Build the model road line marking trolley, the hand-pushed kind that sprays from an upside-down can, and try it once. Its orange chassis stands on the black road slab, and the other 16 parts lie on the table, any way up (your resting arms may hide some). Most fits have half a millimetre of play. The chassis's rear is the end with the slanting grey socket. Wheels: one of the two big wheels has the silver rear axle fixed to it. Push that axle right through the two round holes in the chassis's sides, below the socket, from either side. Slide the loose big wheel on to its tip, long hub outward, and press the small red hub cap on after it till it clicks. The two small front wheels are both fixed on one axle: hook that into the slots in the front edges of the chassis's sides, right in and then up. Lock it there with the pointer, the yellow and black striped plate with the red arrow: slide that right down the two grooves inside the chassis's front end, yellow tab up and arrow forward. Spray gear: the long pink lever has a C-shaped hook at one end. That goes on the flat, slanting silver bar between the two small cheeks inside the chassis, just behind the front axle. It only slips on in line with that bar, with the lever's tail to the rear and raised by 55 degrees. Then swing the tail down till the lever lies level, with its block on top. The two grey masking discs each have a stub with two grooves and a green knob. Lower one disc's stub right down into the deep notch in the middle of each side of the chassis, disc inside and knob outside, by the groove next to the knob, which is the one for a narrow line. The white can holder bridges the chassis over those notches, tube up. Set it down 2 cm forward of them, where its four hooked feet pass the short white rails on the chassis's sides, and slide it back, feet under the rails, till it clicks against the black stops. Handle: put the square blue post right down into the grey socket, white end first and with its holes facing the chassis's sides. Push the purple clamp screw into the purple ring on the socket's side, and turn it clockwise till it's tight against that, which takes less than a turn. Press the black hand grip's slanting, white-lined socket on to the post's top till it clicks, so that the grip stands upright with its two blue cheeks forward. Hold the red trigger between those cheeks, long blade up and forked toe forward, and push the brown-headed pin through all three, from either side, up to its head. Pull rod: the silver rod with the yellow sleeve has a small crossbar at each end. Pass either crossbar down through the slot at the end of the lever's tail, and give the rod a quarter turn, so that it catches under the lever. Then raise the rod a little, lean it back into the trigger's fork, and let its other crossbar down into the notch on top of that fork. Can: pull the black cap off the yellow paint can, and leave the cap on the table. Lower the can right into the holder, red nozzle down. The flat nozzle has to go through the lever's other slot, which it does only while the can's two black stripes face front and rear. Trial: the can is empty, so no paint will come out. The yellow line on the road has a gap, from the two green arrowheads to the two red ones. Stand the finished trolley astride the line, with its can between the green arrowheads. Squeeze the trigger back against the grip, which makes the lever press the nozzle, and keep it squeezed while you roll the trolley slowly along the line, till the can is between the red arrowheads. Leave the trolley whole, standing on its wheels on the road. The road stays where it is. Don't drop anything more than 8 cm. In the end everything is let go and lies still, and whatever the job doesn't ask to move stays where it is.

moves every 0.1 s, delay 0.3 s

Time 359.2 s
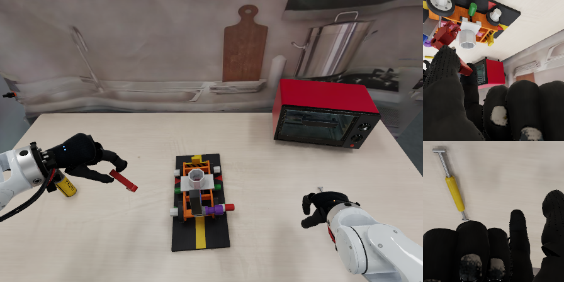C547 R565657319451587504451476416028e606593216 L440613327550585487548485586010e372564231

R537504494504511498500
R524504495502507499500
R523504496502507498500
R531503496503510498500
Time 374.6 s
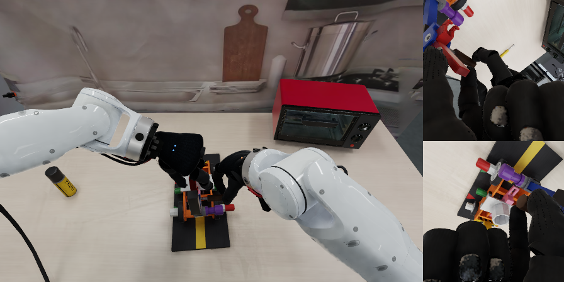C547 R503622318450579466507464407010e587606252 L488609318502600501600498506024e387555273

L499486495
L499484490
L499491481501500500508e491489490
L499499477501501500508e491491489
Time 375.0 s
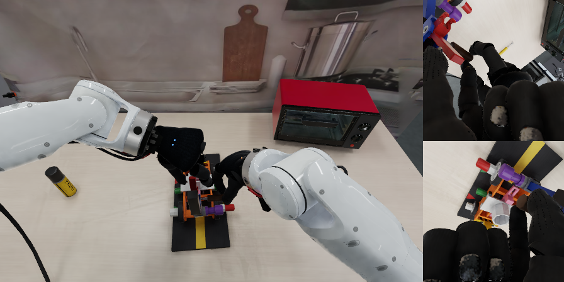C547 R503622318450579466507464407010e587606252 L488605318502600501600498506024e387554272

L498504477
L499502483501501501500
L499501487
L499501492
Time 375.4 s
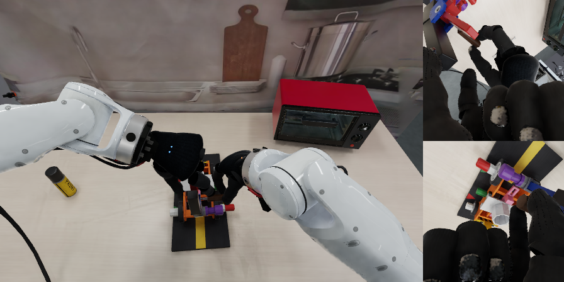C547 R503622318450579466507464407010e587606252 L488603309502600502600498505031e384551269

L499504495500501500500
L499506496
L499507495500501501500
L499507495
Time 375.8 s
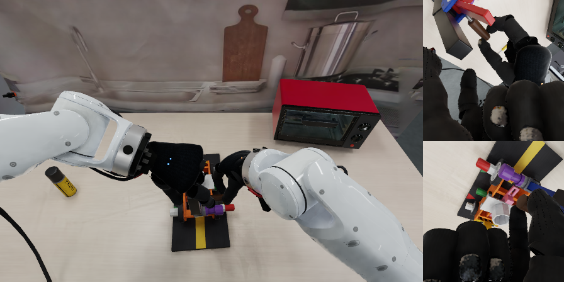C547 R503622318450579466507464407010e587606252 L488603305502600503600498504031e383551267

L499507496501501500500
L499507496
L499505497
L499502498
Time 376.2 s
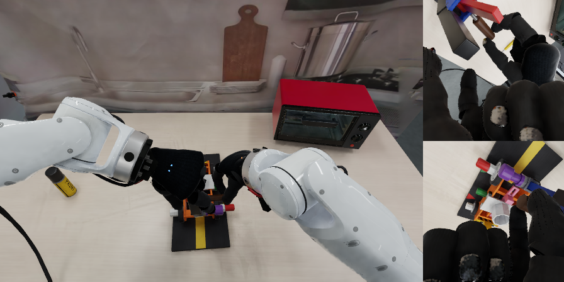C547 R503622318450579466507464407010e587606252 L488605304501600504600499502031e382551267

hold
hold
hold
hold
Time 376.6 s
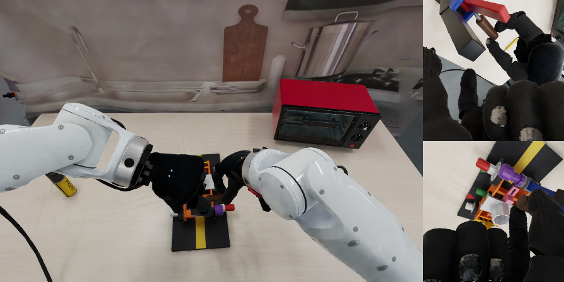C547 R503622318450579466507464407010e587606252 L488606303502600504600498501031e382552267

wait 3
L499506505500497501500
L499510509500495501500
L499510509499495500500
L500506505
L500505504
L501505505
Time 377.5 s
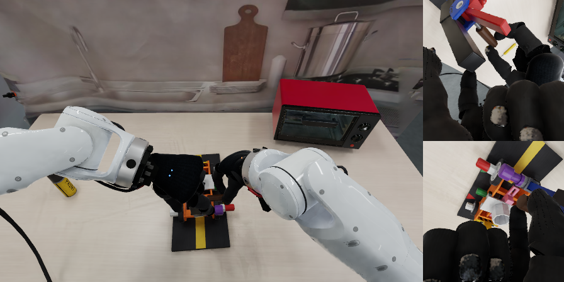C547 R503622318450579466507464407010e587606252 L488609305501600504600499506031e382552266

L501505506
L501505506
L500505506
L500505505
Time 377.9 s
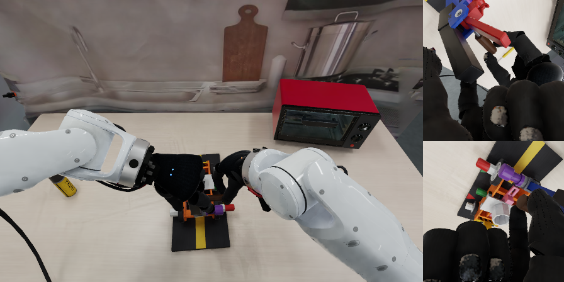C547 R503622318450579466507464407010e587606252 L488611307501600503600499508031e383553267

L500503503
L501501501500500500467
L501501501501500500467
L501501501501501500486
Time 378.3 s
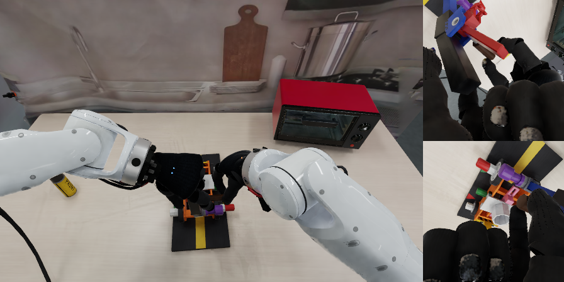C547 R503622318450579466507464407010e587606252 L488613309501600503600499508031e383554268

L501500500500501500486
L500500500500500500486
hold
hold
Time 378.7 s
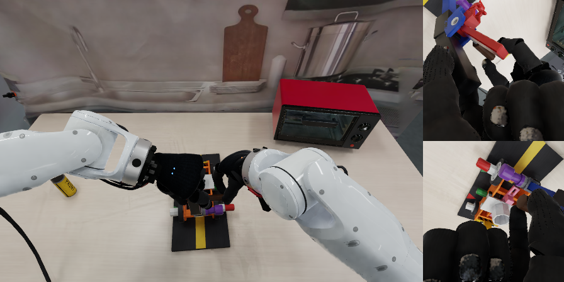C547 R503622318450579466507464407010e587606252 L488613309501600504600499507017e383554268

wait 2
R497500500500501500494
R494500499
R492499499500501501494
R492499499
R494500499
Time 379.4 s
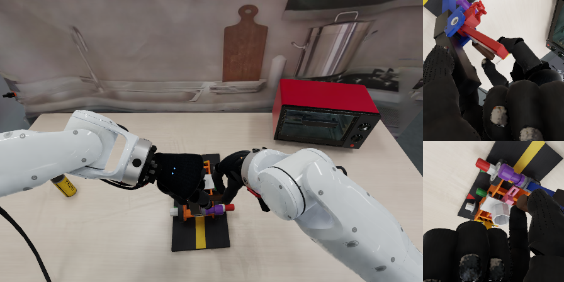C547 R502622318449579466506464407010e587606252 L488613309501600504600499507017e384554268

R494500499
R492500499
R492500499500500501494
R494499498
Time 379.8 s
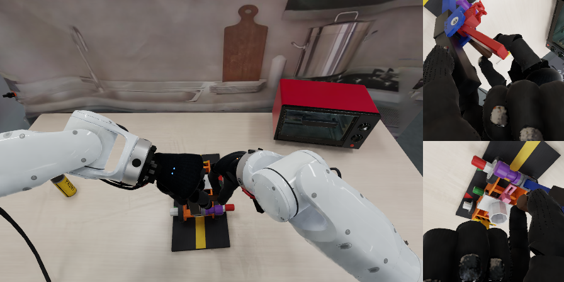C547 R500622318448579467505464407009e585607253 L488613309501600504600499508017e383554268

R496499498
R497499498
R497499498
R497499499
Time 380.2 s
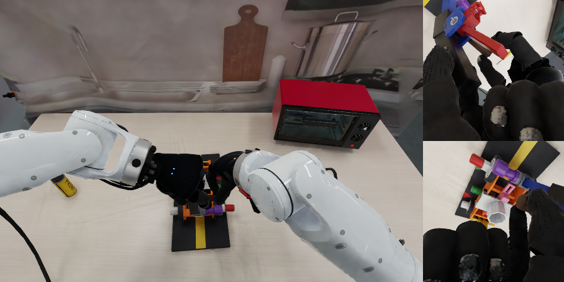C547 R499622318448579467505464407009e584607253 L487613309501600504600499508017e383554268

R497499499
hold
hold
hold
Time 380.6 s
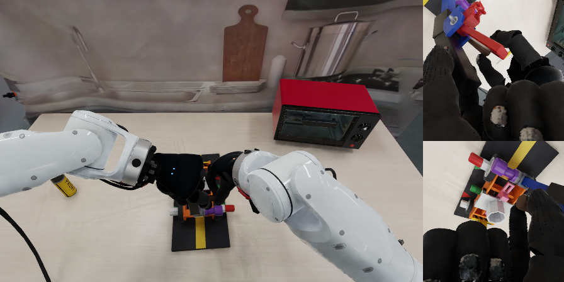C547 R498622317448579467505464407009e584607253 L488613309501600504600499507017e383554268

R499500499500499500521
R499500499500499500521
R499500500500500500512
R503500503
R503500502
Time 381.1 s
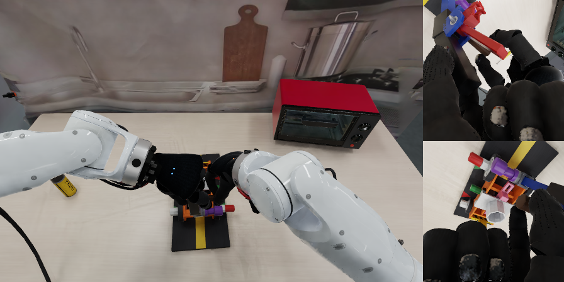C547 R498622317448578467506464407017e584607253 L488613309501600504600499507017e383554268

R503501502
R502501502
R504497503
R506493504
R507490504
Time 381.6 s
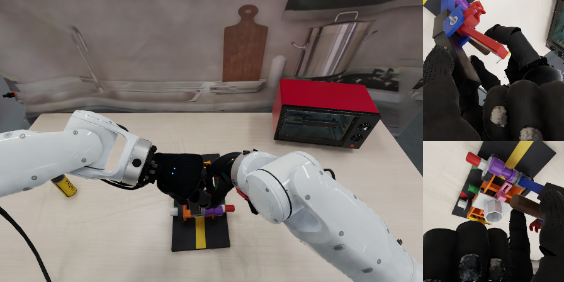C547 R498622317448578467506464407024e583607254 L488613309501600504600499507017e384554268

R506490504
R512491505500503500500
R519493505500505499500
R526502504501510497500
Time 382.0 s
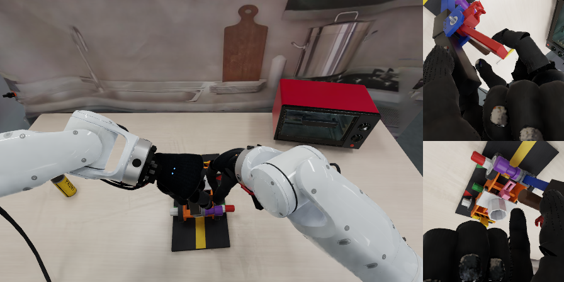C547 R500620318448579467505464407024e584607254 L488613309501600504600499507017e384554268

R530512501501513495500
R525513498500511496500
R525513499500511496500
R529515500500513495500e516492488
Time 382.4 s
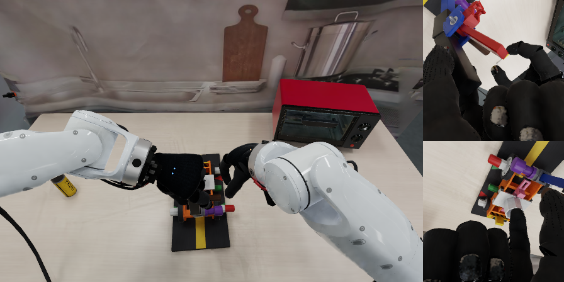C547 R509619321447581474494466406024e588605253 L488613309501600504600499507017e384554268

R525514499500511496500e515492490
R524515498500510496500
R528516498500513496500
R524514498500511496500
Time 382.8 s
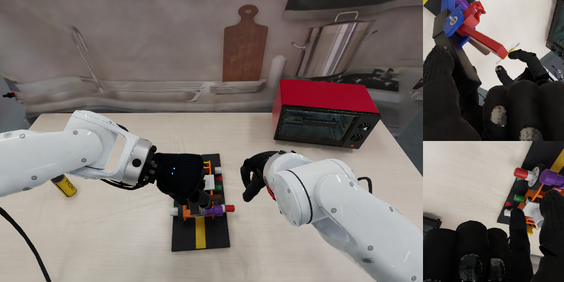C547 R520624321449584484475467409024e594603247 L488613309501600504600499507017e384554268

R524515498500511496500
R529517499500513495500
R525516498499511496500e498506485
R525516498499511496500e494511483
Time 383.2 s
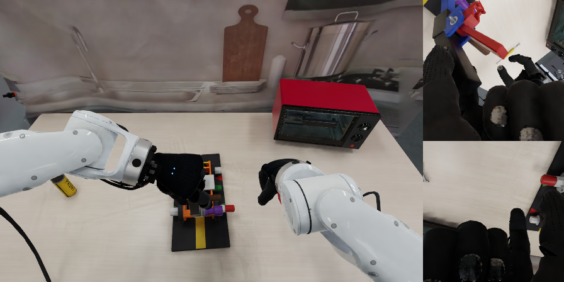C547 R531629322452587494458471414024e597601243 L488613309501600504600499507017e384554268

R528517499500513496500
R524515499500511497500
R525515499499511496500e490511485
R530517500500514495500e485516482
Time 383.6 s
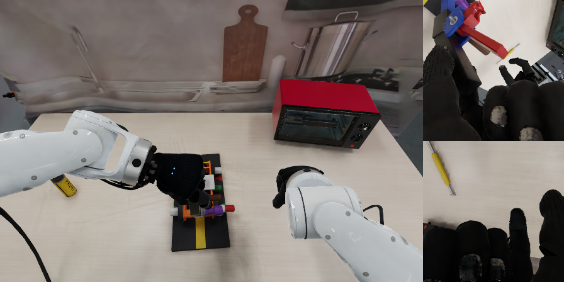C547 R542635322457590503442475423024e597603238 L488613309501600504600499507017e384554268

R524517498499512497500
R525516498499512497500
R530516500501514496500e482514485
R525516499500511496500e476518483
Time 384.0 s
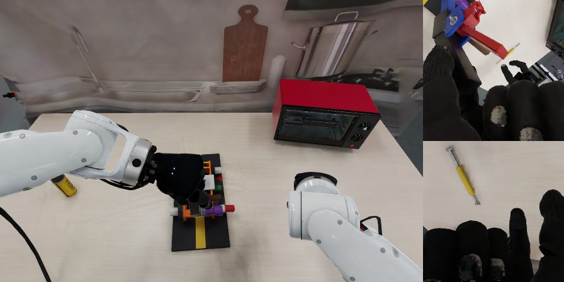C547 R553641322464593510428479434024e594607232 L488613309501600504600499507017e384554268

R525518498499512497500
R530517500500514496500
R525515500500512496500e477513491
R525516500500512496500e470516490
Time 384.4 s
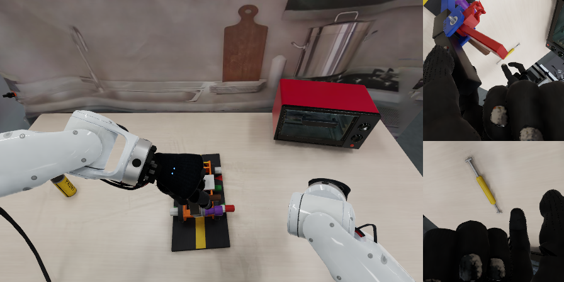C547 R564646323472595517416485447024e588611228 L488613309501600504600499507017e384554268

R528519499500514497500
R526516499500512497500
R524514500500511496500e474510498
R523514501500511496500e467512499
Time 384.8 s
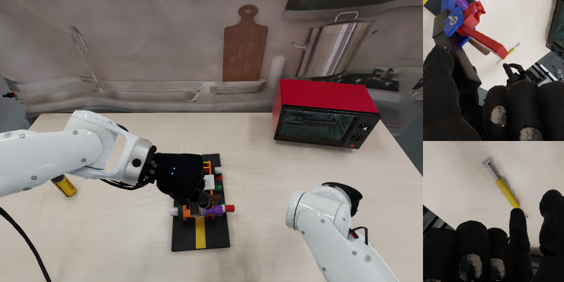C547 R575652323482596522407491464024e579616226 L488613309501600504600499507017e384554268

R520516499500510498500
R517511500500508498500
R512508501500506498500e476506502
R508509502500504499500e471507501
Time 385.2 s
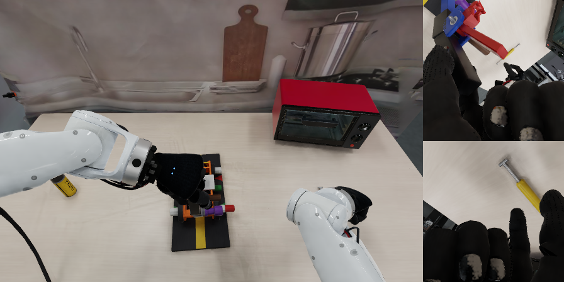C547 R585658323491596524402496479024e570619226 L488613309501600504600499507017e384554268

R506511500500504500500
R506508500500503499500
R505505501500503499500e480503502
R504505501e475503502
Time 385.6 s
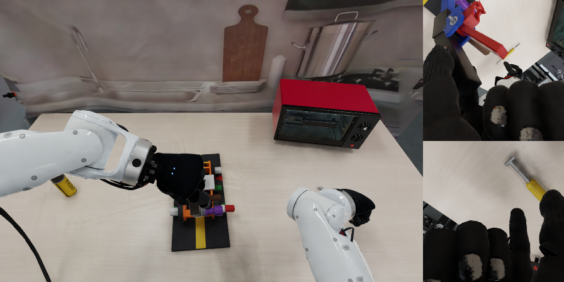C547 R589662324495597525401498486024e563621227 L488613309501600504600499507017e384554268

R504507500501503500500
R505506500
R502504500e488501502
Re488501502
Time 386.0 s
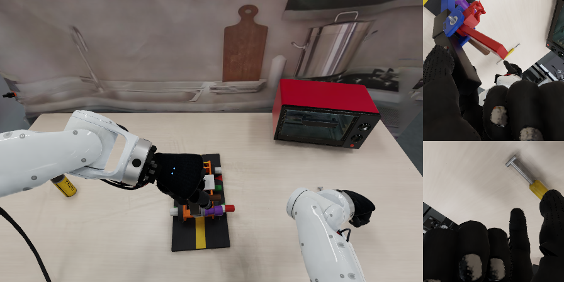C547 R591664324497597526401500489024e556622228 L488613309501600504600499507017e384554268

hold
hold
hold
hold
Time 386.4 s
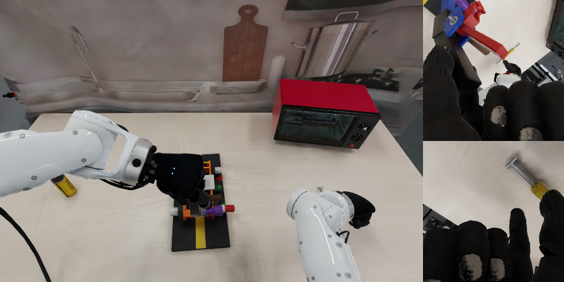C547 R592665324498596526400500491024e553622228 L488613309501600504600499507017e384554268

R500494499500501500500
R500488498500502500500
R500494500
R500503502e483500503
R499507501e479500504
R499508500
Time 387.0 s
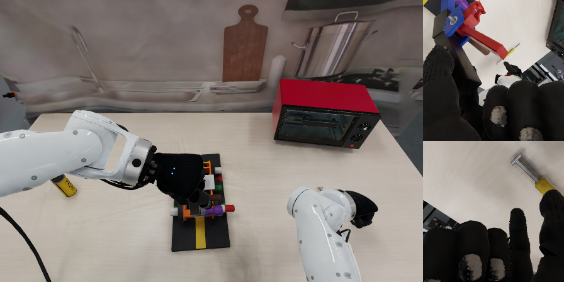C547 R592663324499597526400501492024e552622228 L488613309501600504600499507017e384554268

R501505500
R500502500
Re493500502
Re493500502
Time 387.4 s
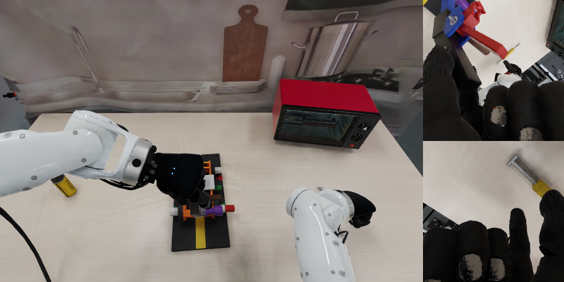C547 R592665325498597526400500492024e547622229 L488613309501600504600499507017e384554268

hold
hold
hold
hold
